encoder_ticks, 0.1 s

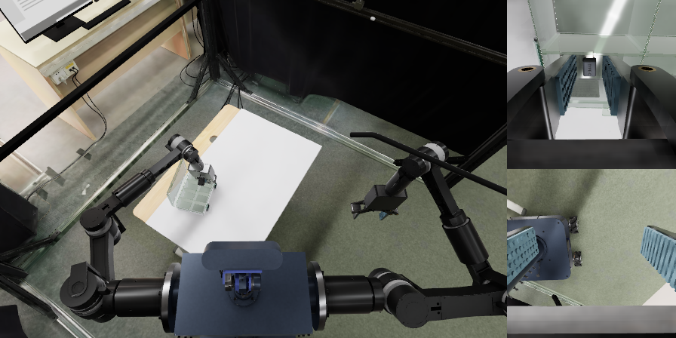R joints 30 4 -114 106 117 34, 275 -431 288, -1 1 -100, -4 -100 -1, 84. L joints 8 73 -57 101 -73 -29, 562 182 26, 20 -5 -98, 22 98 0, 23. Camera -106 -17 1291, 50 -1 -87, -1 -100 1
2392,2090,756,3252,3378,2433,84,2142,2876,1399,3194,1215,1722,23

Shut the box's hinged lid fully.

2392,2084,750,3253,3378,2434,84,2142,2876,1399,3194,1215,1722,28
